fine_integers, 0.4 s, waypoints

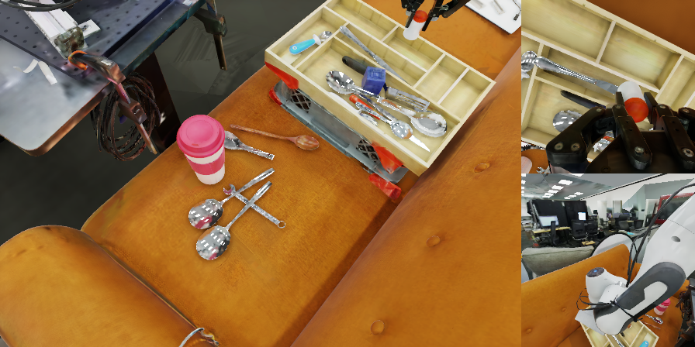R 568 361 250, -3 3 -100, 98 22 -2, 29. Camera 611 -325 730, -25 38 -89, 85 53 -1
56759,36077,24976,-19338,-24206,-129,2921

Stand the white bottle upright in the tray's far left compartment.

58073,39752,20840,-19746,-23993,384,0
